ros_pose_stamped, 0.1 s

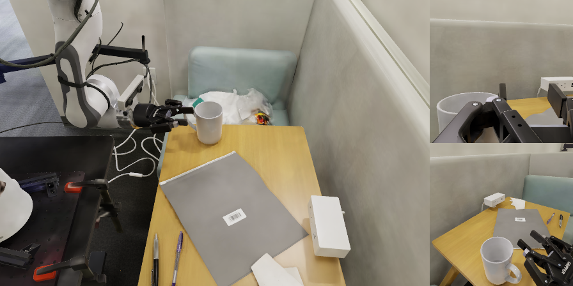R 406 304 145, 93 -32 19, -33 -94 -2, 52. Camera 435 -380 713, 5 70 -71, 100 -8 0
pose: {position: {x: 0.4063, y: 0.3040, z: 0.1450}, orientation: {x: 0.626, y: -0.112, z: 0.762, w: 0.123}}
gripper: {position: 0.0520}

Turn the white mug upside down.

pose: {position: {x: 0.4022, y: 0.3016, z: 0.1408}, orientation: {x: 0.622, y: -0.113, z: 0.763, w: 0.139}}
gripper: {position: 0.0516}
